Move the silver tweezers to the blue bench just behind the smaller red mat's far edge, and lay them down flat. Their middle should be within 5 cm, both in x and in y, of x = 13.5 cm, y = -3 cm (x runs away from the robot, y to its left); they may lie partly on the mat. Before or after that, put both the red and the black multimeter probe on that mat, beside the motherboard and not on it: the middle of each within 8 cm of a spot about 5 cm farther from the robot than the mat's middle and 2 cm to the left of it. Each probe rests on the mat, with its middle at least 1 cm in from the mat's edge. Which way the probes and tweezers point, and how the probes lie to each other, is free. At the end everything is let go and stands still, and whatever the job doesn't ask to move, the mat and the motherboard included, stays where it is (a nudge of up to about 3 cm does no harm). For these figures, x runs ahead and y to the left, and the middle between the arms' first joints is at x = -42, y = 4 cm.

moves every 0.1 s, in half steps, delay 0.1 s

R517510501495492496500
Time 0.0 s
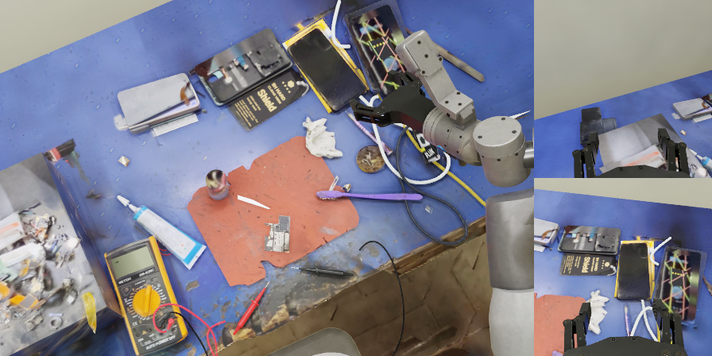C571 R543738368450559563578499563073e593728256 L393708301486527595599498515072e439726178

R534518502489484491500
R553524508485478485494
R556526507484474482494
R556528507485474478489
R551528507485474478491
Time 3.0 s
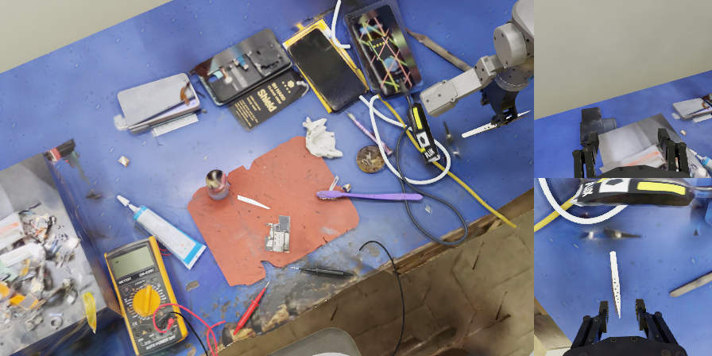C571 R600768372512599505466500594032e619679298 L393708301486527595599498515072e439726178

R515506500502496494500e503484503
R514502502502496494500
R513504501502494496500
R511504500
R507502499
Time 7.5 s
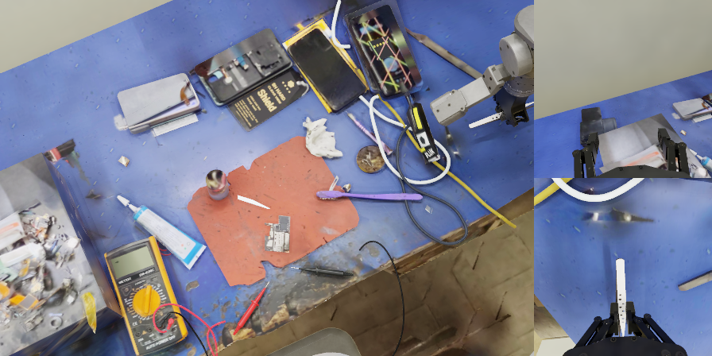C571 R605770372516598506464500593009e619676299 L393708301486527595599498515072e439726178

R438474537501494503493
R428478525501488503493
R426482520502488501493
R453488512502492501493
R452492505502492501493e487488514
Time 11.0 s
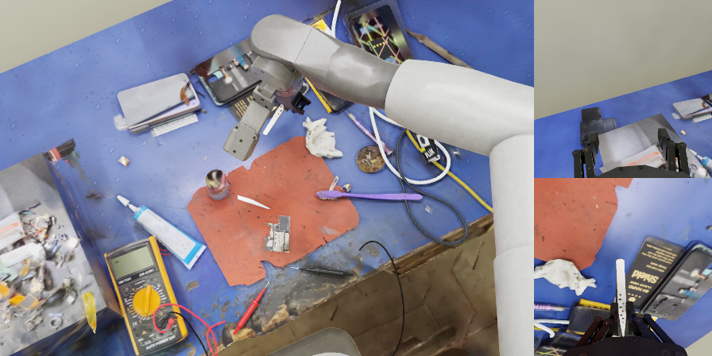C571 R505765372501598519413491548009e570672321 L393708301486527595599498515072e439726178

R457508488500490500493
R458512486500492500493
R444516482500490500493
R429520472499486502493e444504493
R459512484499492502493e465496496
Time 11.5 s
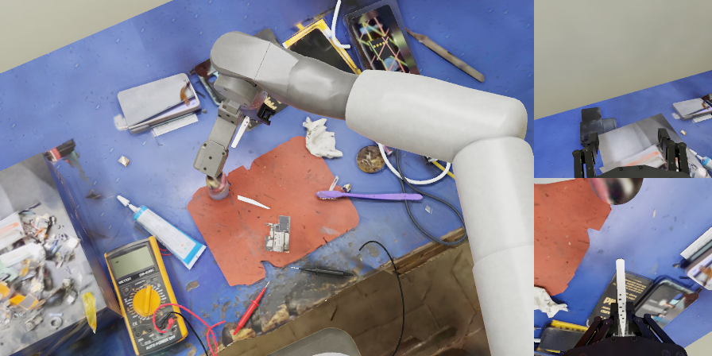C571 R491768367497598519409490540009e559674320 L393708301486527595599498515072e439726178

R465516485503494499493
R455524478502494501493
R445530465499492502493
R466522479
R480522480
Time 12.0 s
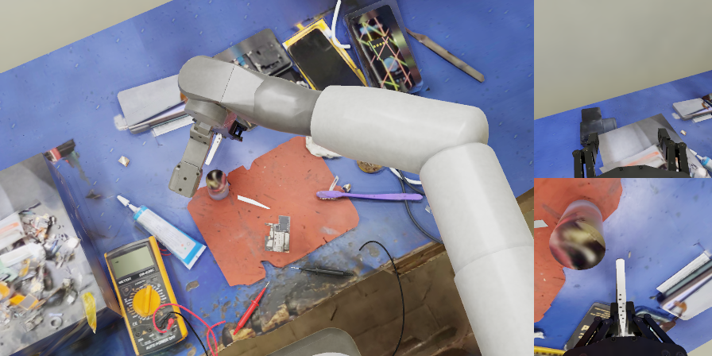C571 R481773362496598520407489535009e550676318 L393708301486527595599498515072e439726178

R489524480
R490524478
R491520481
R493516486
R496514489
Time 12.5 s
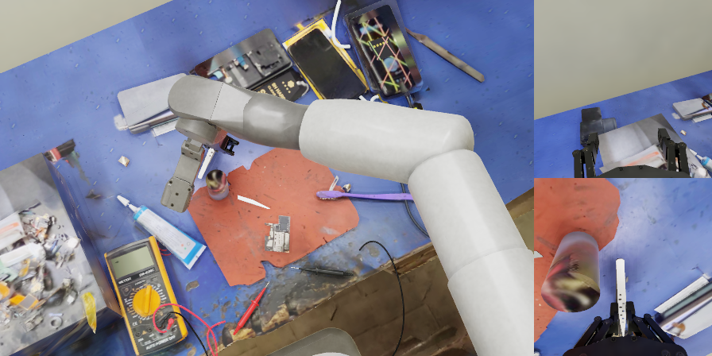C571 R478778358496598520407489535009e547679317 L393708301486527595599498515072e439726178

R496514494
R497514497
R499514497
R499510497
R499508497
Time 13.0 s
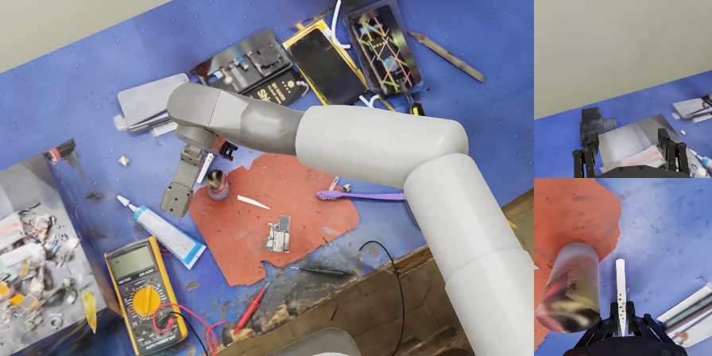C571 R478780358496598520407489535009e546681316 L393708301486527595599498515072e439726178

R499508497
R499506497500498500514
R499502497500498500513
R499502497500498500510
R501502498
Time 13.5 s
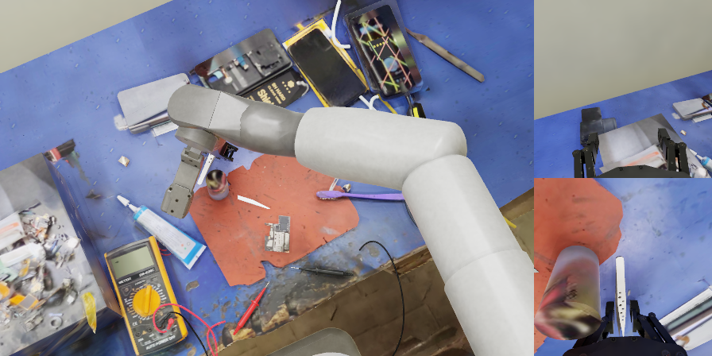C571 R478781358496598520407489535020e547681316 L393708301486527595599498515072e439726178

hold
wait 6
R501472498
R501440498
R498406495497504501500
R500392485493506501500
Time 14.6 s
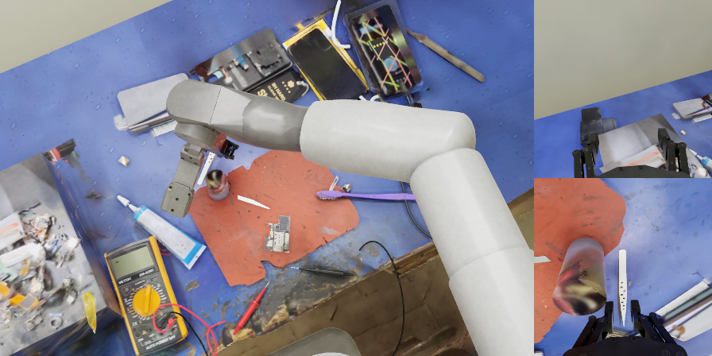C571 R479772356497598518407491535020e550676318 L393708301486527595599498515072e439726178

R505396463489506504500
R511408444489508504500
R515440435490506502506
R513466434490504502506e530462506
R516478433490506502500e526462505
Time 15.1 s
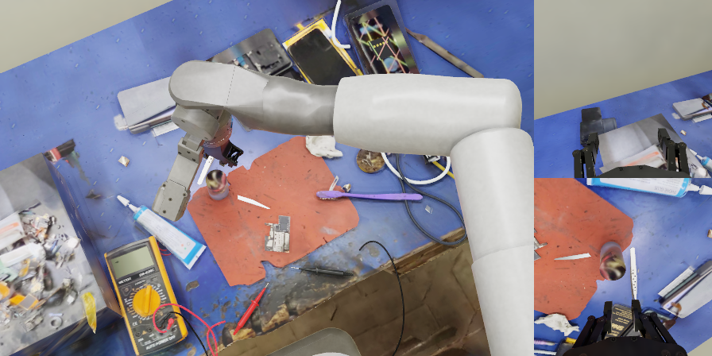C571 R482754340496600507409494542025e560666321 L393708301486527595599498515072e439726178

R511484470
R511496465495502502500
R515502445490506502500
R517504431488506502500e521484502
R507500457495504502500e506476501
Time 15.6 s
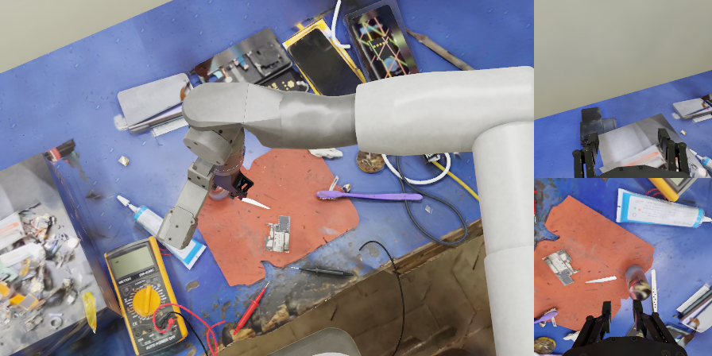C571 R486753329495600500411496546026e565663322 L393708301486527595599498515072e439726178

R512504466497504501500
R516512448492506503500
R519518432488506502500
R509508460493504501500
R508510462495504502506e509498500
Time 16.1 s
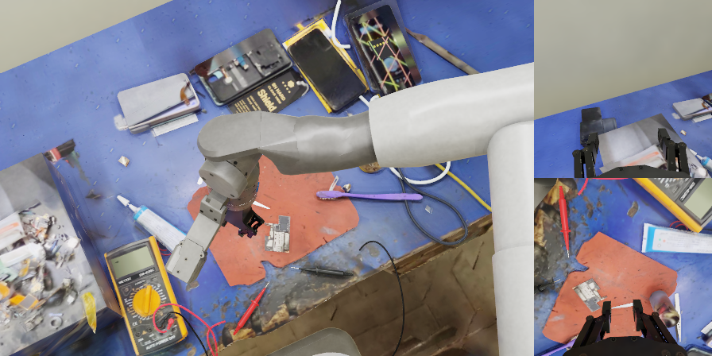C571 R490756315494600494413498550026e569663322 L393708301486527595599498515072e439726178

R512518446494506504506e513504499
R519524436492504503500
R512514462493504501500
R512516462496504500500
R510520456495504502500
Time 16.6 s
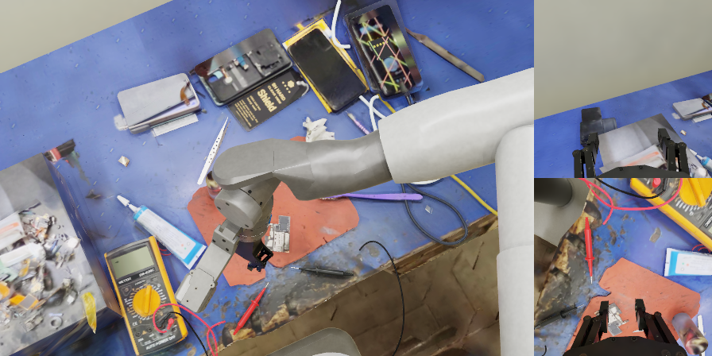C571 R493761304491599489415499553031e572665322 L393708301486527595599498515072e439726178

R513522449493502501500
R510518463
R507510475497502501500
R504508480
R505508485
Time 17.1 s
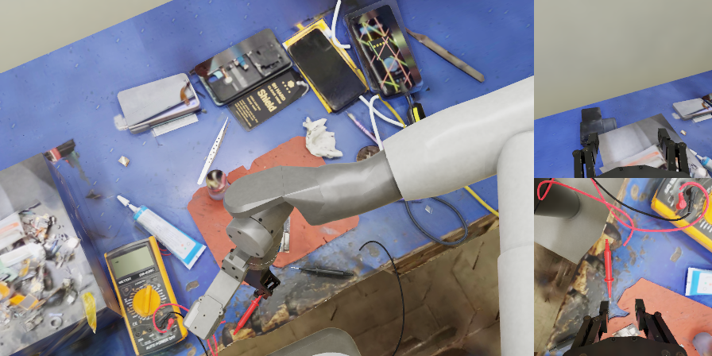C571 R495765294490598485416500555031e573670321 L393708301486527595599498515072e439726178

R503508484
R503508488
R502506490
R502504490
R500504489
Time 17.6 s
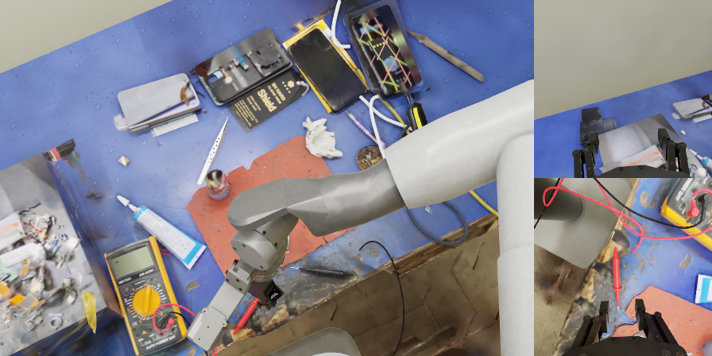C571 R496767290490598485416500555031e574672321 L393708301486527595599498515072e439726178

R500506489
R501504494
hold
hold
hold
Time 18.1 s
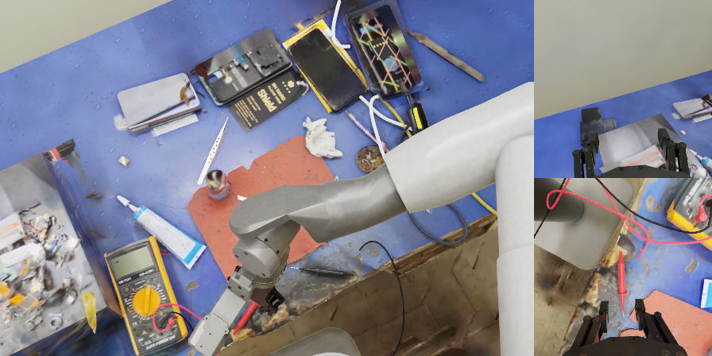C571 R497768289490598485416500555031e573674321 L393708301486527595599498515072e439726178

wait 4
R495522496
R493544491
R497552486
R499548487
R501534492
R502524496
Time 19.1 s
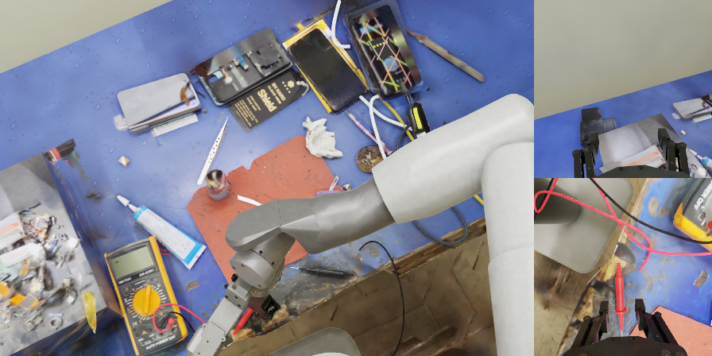C571 R495778287490598486417499555031e571678320 L393708301486527595599498515072e439726178

R500516500498500499496
R501514498
R503510499500500500492
R503508499500498500494
R503506499501500498494
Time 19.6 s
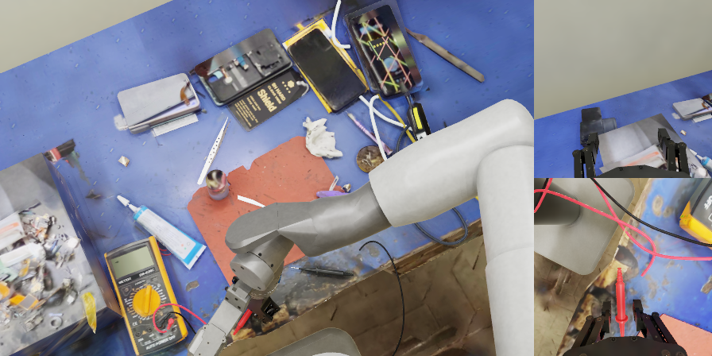C571 R495781287490598485416499555024e570680319 L393708301486527595599498515072e439726178

R501504498
R501504498498500499495
hold
R503502499500500500481
R503502497500500500483
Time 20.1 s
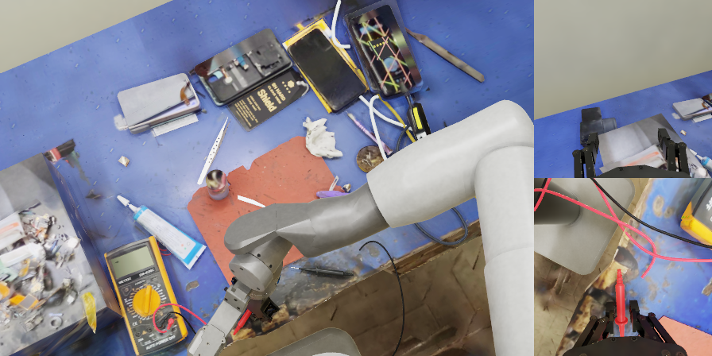C571 R495782287490598486416499555014e569680319 L393708301486527595599498515072e439726178

R503500499498500499487
R504500502498500499487
R504486502500500500487
R504474502
R502446501
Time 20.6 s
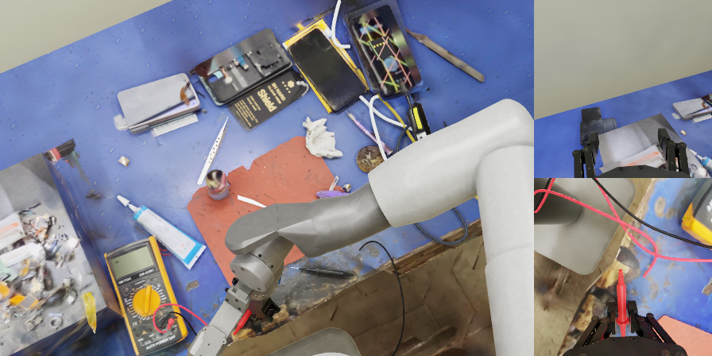C571 R495779286490598485416499554014e570679320 L393708301486527595599498515072e439726178

R501426503
R496450505e512484503
R498484506e507502499
hold
hold
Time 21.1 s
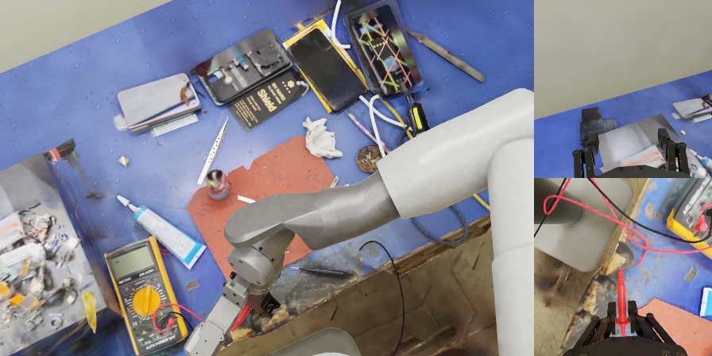C571 R495770287490598486416499554014e573675321 L393708301486527595599498515072e439726178

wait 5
R505500524500508500490
R508498552500514500490
R510498568501526498490
R509496569500536500490
R508498567500540500490
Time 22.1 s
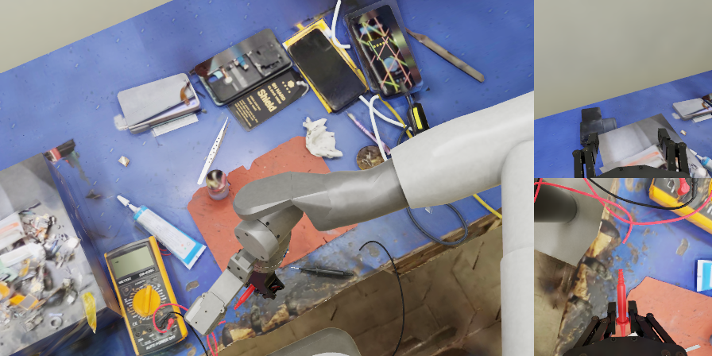C571 R497769298488598487427500568014e578675320 L393708301486527595599498515072e439726178

R510500563500540500490
R508502558500538500490
R510502557500538500490
R508502556500538500490
R508504556500538500490
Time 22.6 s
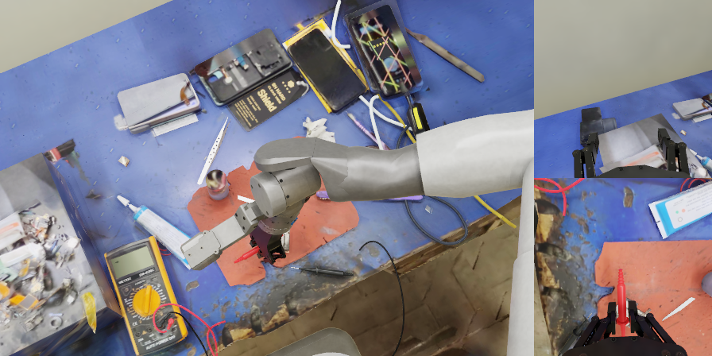C571 R499770313484598492455500589014e585679318 L393708301486527595599498515072e439726178

R509504554500538500490
R511506555500538500490
R510508557500538500490
R510510559500540500490
R510512559500538500490
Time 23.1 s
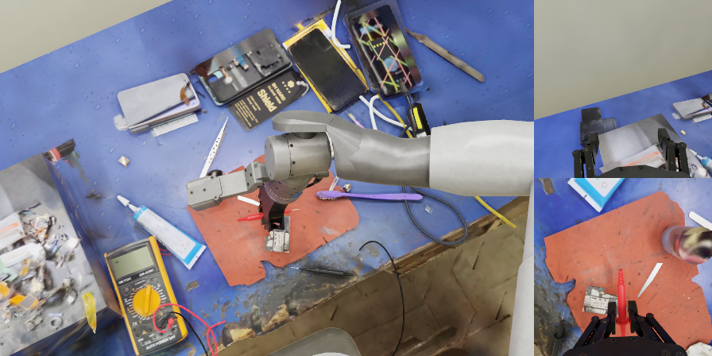C571 R501771326482598498484500599014e588683316 L393708301486527595599498515072e439726178

R511516555500534500490
R506512537498524499490
R502518525498512499490
R499520522500506500490
R503522519e491492505
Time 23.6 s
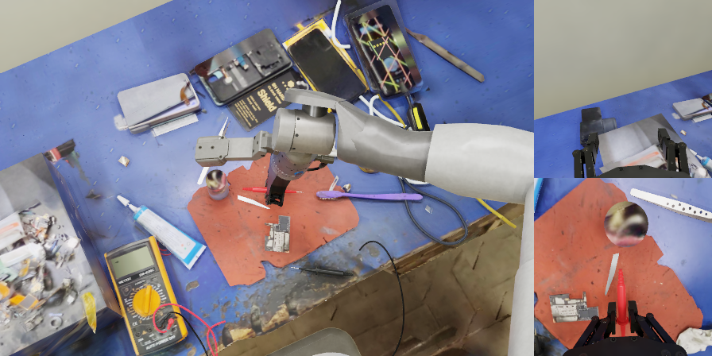C571 R503775338483598501507500600014e588688314 L393708301486527595599498515072e439726178

R502518516500504500490e492488508
R504512517
R500508511
R497510503
R497510501
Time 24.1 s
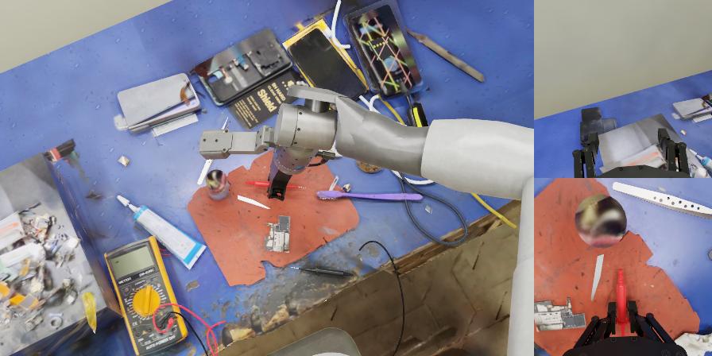C571 R504778341482598502509500600014e586687315 L393708301486527595599498515072e439726178

R498514499
R498510499
R499508497e494486508
R498508499e494482508
R502502505503500499514
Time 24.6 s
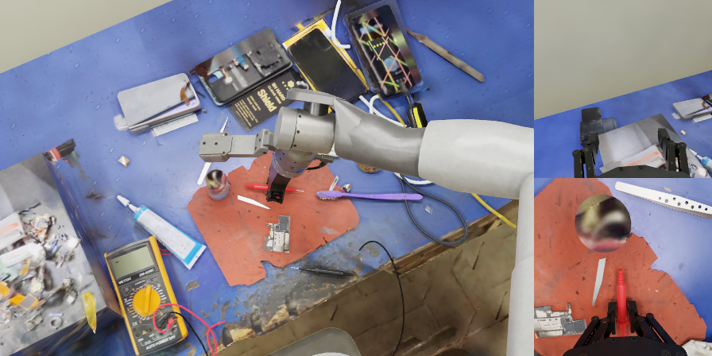C571 R504781341482598501509500600014e586687315 L393708301486527595599498515072e439726178

R499500502500500500509
R498500499500500500506
hold
hold
hold
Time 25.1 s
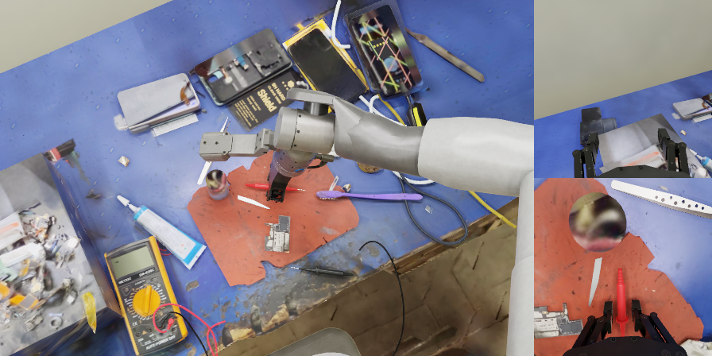C571 R504781341482598502509500600023e586685315 L393708301486527595599498515072e439726178

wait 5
R501474498
R502448496
R517446481
R532458462
R536470457
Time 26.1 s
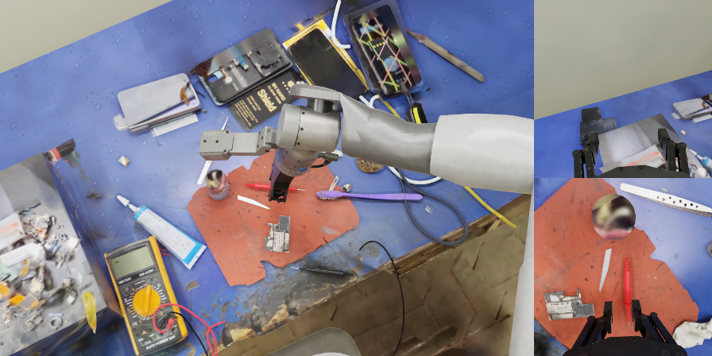C571 R507771336483598502509500600023e591683315 L393708301486527595599498515072e439726178

R536480452500502500505e546484485
R541488446500502500505e549486482
R543492451
R542496448
R544496445
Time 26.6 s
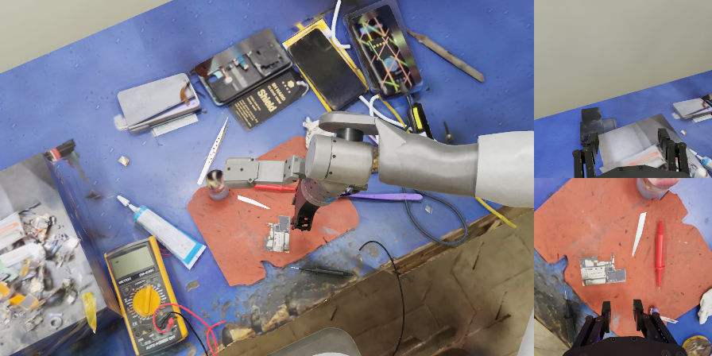C571 R515768324482598502510499600027e602681310 L393708301486527595599498515072e439726178

R543498447
R539500449500500500505
R535500454500502500505
R531500459e524474489
R525502467e518470495
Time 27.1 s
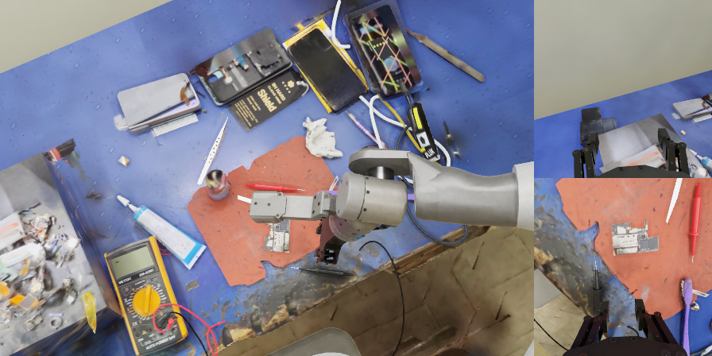C571 R525768310482598502511500599031e612679304 L393708301486527595599498515072e439726178

R520500485
R513500486
R513500486
R513502486
R511502490e504480502
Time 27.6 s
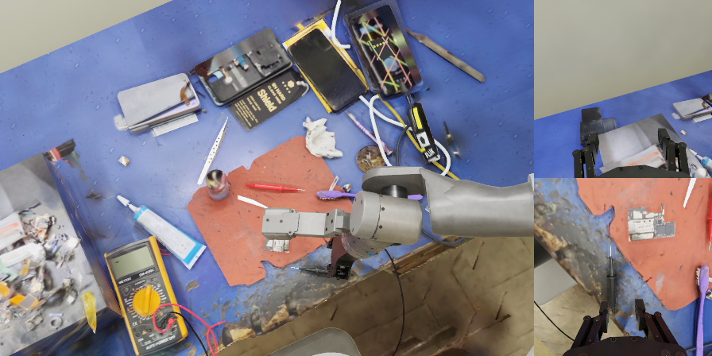C571 R528768306482598502510499599031e615675303 L393708301486527595599498515072e439726178

R509502489e502478505
R509498495
R509498493
R507500494
R505502498
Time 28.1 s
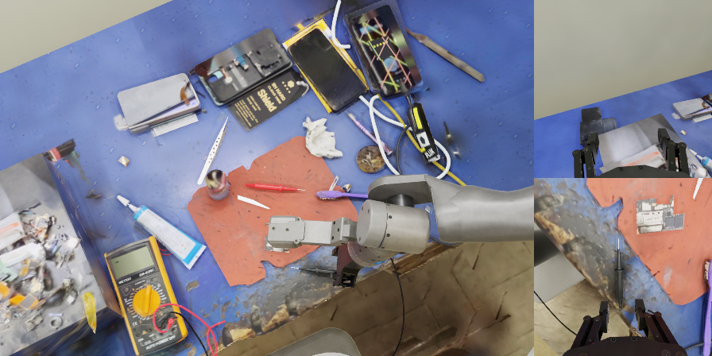C571 R530768304483598502510500599031e616673303 L393708301486527595599498515072e439726178

Re498490504
Re498490504
R500498504
hold
hold
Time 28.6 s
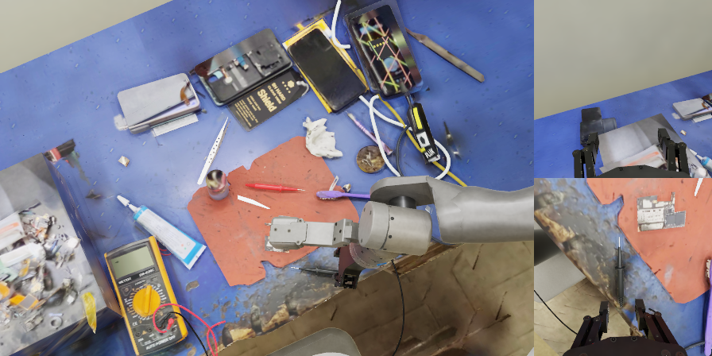C571 R531768303483598502510499599031e615673303 L393708301486527595599498515072e439726178

hold
R493522501
R487546501
R490552498
R493548497
R496534498
R501524498
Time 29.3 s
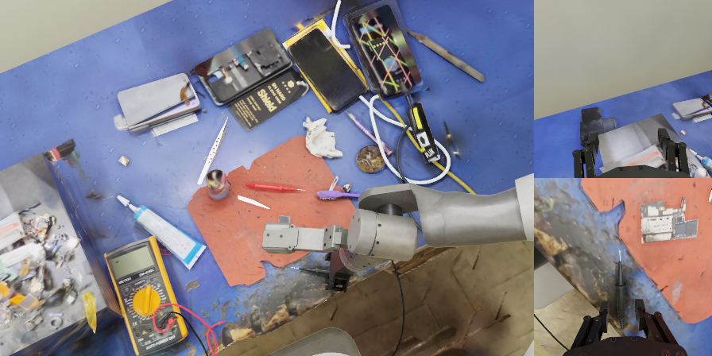C571 R528778303482598502510499599031e611676306 L393708301486527595599498515072e439726178

R502516501498502499496e489494510
R501514498e488490512
R500508504502500501492
R501508503502500501494
R501506503500500500494
